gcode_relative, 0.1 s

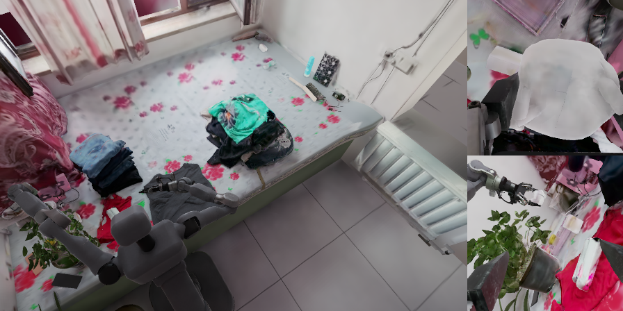R 458 -59 195, 37 93 0, 57 -22 -79, 88. L 649 480 212, 15 3 -99, 88 45 15, 68. Camera -528 -175 1701, 49 -31 -82, -54 -84 0

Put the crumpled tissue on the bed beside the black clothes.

T2 G91 G1 X-2.7 Y-21.1 Z13.8 A-3.8 B-1.1 C5.0 S64.9
